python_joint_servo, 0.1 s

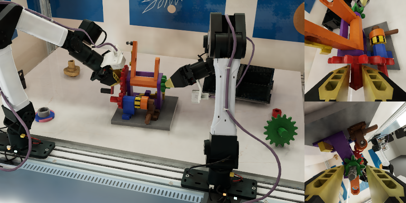R joints 11 119 85 -68 -64 104, 314 -86 121, -27 86 -43, -91 -8 41, 47. L joints -24 83 47 -14 28 61, 300 86 121, 34 -65 -68, -92 -7 -39, 22. Camera -816 -344 756, 82 23 -52, 27 -96 0
right.servo_j([0.189, 2.072, 1.489, -1.194, -1.109, 1.808])
right.gripper.move(0.047)
left.servo_j([-0.422, 1.447, 0.824, -0.241, 0.483, 1.067])
left.gripper.move(0.022)

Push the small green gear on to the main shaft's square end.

right.servo_j([0.179, 2.069, 1.487, -1.192, -1.101, 1.810])
right.gripper.move(0.048)
left.gripper.move(0.000)
